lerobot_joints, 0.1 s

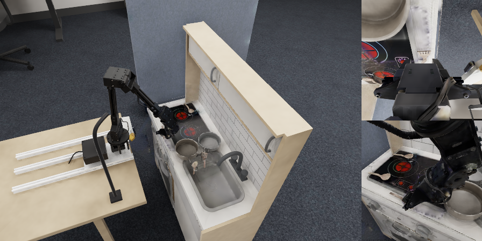R joints -26 6 47 38 58 39, 207 -6 40, 2 55 -84, -100 3 -1, 39. Camera 11 -735 864, 24 67 -71, 94 -34 0
{"j1.pos": -25.6, "j2.pos": 5.6, "j3.pos": 47.4, "j4.pos": 38.2, "j5.pos": 58.4, "j6.pos": 39.3, "grip.pos": 70}

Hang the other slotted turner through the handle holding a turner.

{"j1.pos": -25.6, "j2.pos": 6.4, "j3.pos": 48.7, "j4.pos": 39.8, "j5.pos": 57.7, "j6.pos": 36.9, "grip.pos": 72}
